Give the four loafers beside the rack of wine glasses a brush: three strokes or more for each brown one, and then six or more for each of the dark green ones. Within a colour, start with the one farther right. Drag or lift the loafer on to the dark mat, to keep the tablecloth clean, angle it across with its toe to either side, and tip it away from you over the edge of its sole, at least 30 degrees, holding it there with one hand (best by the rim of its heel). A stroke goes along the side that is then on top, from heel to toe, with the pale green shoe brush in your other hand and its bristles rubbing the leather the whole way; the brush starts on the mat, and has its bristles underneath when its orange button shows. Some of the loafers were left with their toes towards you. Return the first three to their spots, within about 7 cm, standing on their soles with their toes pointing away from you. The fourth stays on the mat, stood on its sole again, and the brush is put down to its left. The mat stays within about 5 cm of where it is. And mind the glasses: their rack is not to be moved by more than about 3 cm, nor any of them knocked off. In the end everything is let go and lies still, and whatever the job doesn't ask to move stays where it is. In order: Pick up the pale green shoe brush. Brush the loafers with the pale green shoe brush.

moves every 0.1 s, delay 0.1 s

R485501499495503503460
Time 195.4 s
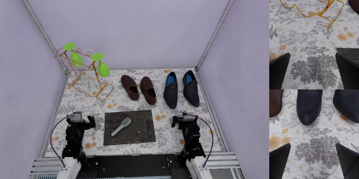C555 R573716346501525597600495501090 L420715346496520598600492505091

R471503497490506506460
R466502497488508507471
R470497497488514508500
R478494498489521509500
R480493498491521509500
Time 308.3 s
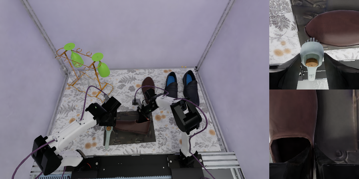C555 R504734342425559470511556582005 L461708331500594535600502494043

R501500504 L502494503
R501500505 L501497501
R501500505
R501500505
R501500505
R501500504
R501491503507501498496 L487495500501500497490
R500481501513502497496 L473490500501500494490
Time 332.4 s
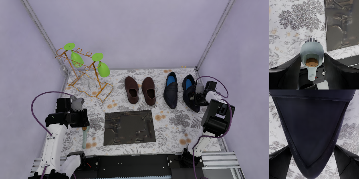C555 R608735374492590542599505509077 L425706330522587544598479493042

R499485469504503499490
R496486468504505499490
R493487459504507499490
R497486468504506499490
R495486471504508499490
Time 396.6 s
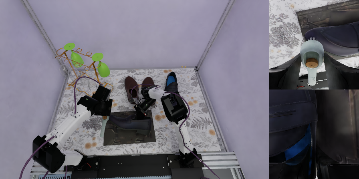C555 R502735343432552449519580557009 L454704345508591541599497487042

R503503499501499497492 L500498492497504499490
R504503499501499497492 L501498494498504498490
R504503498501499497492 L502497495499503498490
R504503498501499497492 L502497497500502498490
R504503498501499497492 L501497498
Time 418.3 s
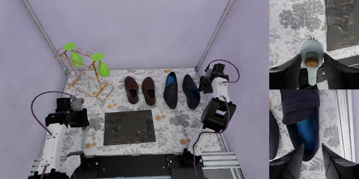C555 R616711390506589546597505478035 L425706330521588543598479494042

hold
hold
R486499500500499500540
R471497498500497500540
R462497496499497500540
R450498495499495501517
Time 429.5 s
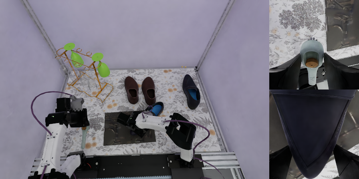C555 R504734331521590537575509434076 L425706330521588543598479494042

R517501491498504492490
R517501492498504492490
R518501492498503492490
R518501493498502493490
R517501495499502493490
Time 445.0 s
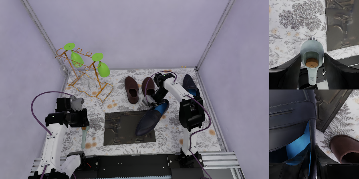C555 R530717360459586469442501582008 L425706330521588543598479494042

R499505501
R499504501
R500503501
R500502501
hold
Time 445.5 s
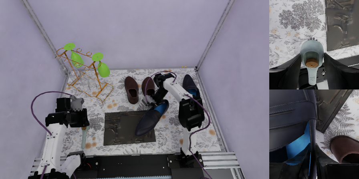C555 R530718360458585469442502582008 L425706330521588543598479494042

hold
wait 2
R492500492499508500493
R483500485500516501493
R476499479500524502493
R468489477503527503493
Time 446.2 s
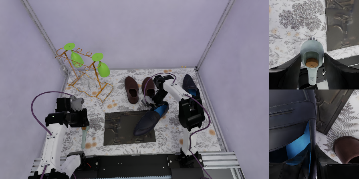C555 R530723356458585469453508588008 L425706330521588543598479494042

R461480481507529505493
R458479484508530506493
R458484484507531506493
R458487485506532505493
R458488486506533504493
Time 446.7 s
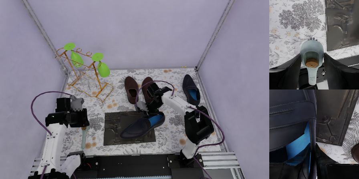C555 R519721344451585483480508598008 L425706330521588543598479494042

R458487490508534504493
R458485492509535504493
R457484493511535504493
R466483504511528505493
R475483514512520507493
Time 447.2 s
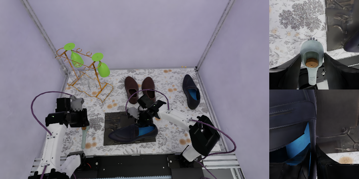C555 R507722329453588497515511598008 L425706330521588543598479494042

R484482523513513508493
R487482525514509507493
R488481524514505508493
R487481523514504508493
R487482522514502508493
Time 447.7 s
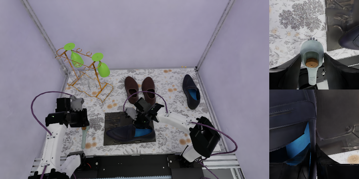C555 R506722331454588504525509596008 L425706330521588543598479494042

R487485518511501507493
R489496514508500505493
R492506510505500504493
R494515506503500502493
R495521504
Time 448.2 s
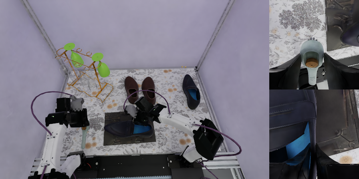C555 R504720334449585512527502596008 L425706330521588543598479494042

R495522504
R493522505
R492523505
R492524505
R494522508492499503493
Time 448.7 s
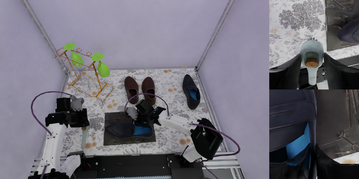C555 R504725334449585513527501596008 L425706330521588543598479494042

R496519511484498505493
R496516512477498508493
R495510514474497510493
R495510511475496509493 L515498501501500502490
R495510509477494509493 L529495501502499504490
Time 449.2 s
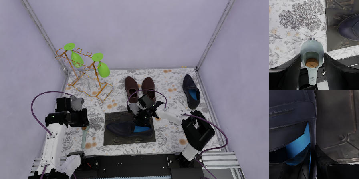C555 R505730338444583494530527591008 L425706330521588543598480494042

R495510506481494508493 L535493502503498505490
R495510506482494508493 L535490505505494506490
R495510505481494508493 L533488509507490507490
R496511505482494508493 L529486512508489507490
R496512504481494509493 L532486514508489507490
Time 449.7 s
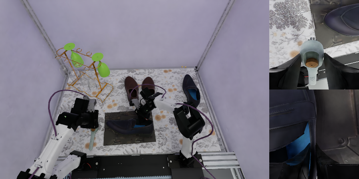C555 R505731342440576475528550582008 L444705328518589541598487485042

R497512504482495509493 L529487515508487506490
R497512503482495509493 L527488515508487506490
R496511501487495508493 L518489513507489504490
R496511500489496507493 L513489513507490504490
R496511499490496507493 L510490512507491504490
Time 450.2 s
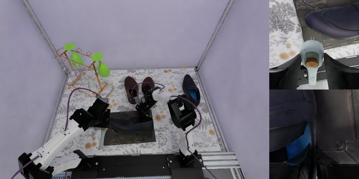C555 R506732344436567462525565572008 L455702330510589545599494490042

R497511500489496507493 L512491510506493504490
R497512499489496507493 L511493507505494504490
R497511498490497507493 L507493507504494503490
R497511497492497506493 L504493506504494504490
R496511497492497506493 L503493506504494504490
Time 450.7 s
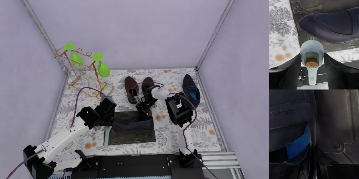C555 R506733345435562456523571567008 L461701332507588548600496493042

R496511497492497506493 L504494505504495504490
R496511497492497506493 L503494505504495504490
R497511497493498506493 L500495505503496503490
R496510496494498506493 L498495505503496503490
R496510496495498505493 L495495505503496503490
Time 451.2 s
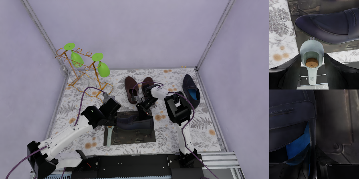C555 R506733345434560454522574564008 L464701332505587549600498494042

R496510496495498505493 L495495504503497503490
R496510496495498505493 L495495504503497502490
R496509496495498505493 L495496504503497502490
R497508497497498503493 L496496504503498502490
R497508496499498502493 L497497503502498501490
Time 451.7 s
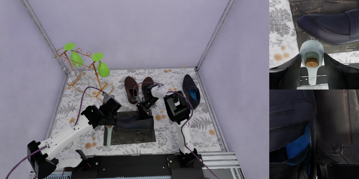C555 R506733346432556452520577561008 L463700332503587550600499496042

R497507496 L498498502
R497507496
R497507496
R497507496
R497507496
R497507496
R497507496
R497507496
R497507496 L515504495501500497490
R497507496 L529508491502498494490
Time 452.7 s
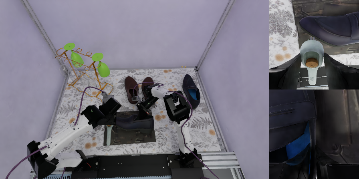C555 R506734346432555451519577561008 L462699333501586551600500497042

R497507496 L539511489503497492490
R497507496 L544514491504495490490
R497507496 L544515494504493489490
R497507496 L542516494505492490490
R497507496 L542516492505493491490
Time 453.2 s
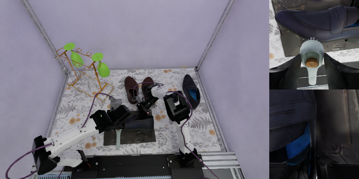C555 R506734346432555451519577561008 L479702328509584554600491497042

R497507496 L542516490506493493490
R497507496 L539515489506493494490
R497507496 L541513493507492494490
R497507496 L544510499507492493490
R497507496 L545506503508492492490
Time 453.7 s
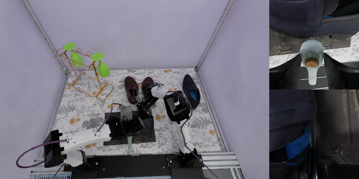C555 R506734346432555451519577561008 L494709321510581558599488500042

R497507496 L548501507509492491490
R497507496 L548497509509493492490
R497507496 L547494511509493492490
R497507496 L547493511510493492490
R497507496 L546494510510493493490
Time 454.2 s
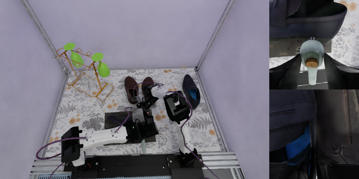C555 R506734346432555451519577561008 L512710323512576564598480505042

R497507496 L544495508509494493490
R498507496 L532508516507495495490
R498507496 L517521525505496497490
R498507496 L509528529504497499490
R498507496 L489523525504494505490
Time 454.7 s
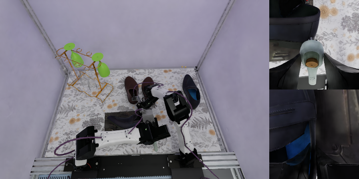C555 R506734346432555451519577561008 L525713327514571569596473508042

R498507496 L469517517504493513490
R498507496 L465510508504494514490
R498507496 L451509505504491519490
R498507496 L438510504504489524490
R498507496 L433511504504489526490
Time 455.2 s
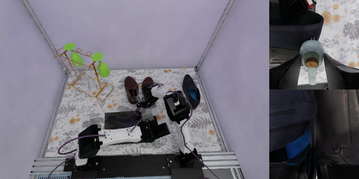C555 R506734346432555451519577561008 L524715329510570571596474512042

R498507496 L422508505503490528490
R498507496 L428508507502493526490
R498507496 L418506507502493528490
R498507496 L419504508502494527490
R498507496 L416499512499496523490
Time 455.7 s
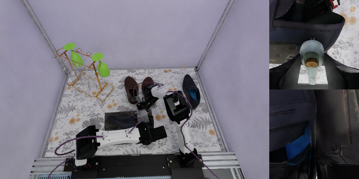C555 R506734346432555451519577561008 L513716327498570571597485518042

R498507496 L430498513499496519490
R498507495 L430495517496499516490
R498506495 L432496517494501515490
R498506495 L427499519491504513490
R499506495 L422500522489506513490
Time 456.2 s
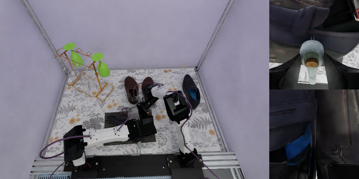C555 R506734346431554452518578560008 L498713329494573568598490519042

R499506495 L426503521488508512490
R499506495 L430508519487511511490
R499506495 L436512517487514509490
R499506495 L442515514487516507490
R499506495 L440516517490516507490
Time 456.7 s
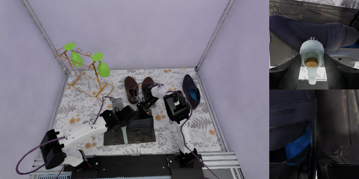C555 R506734346431554451518578560008 L475709337502582557598488513042

R499506495 L442519517490517507490
R499506495 L446519516492518505490
R499506495 L458498503494515506490
R499506495 L471477489497513507490
R500506495 L500476477499510505490
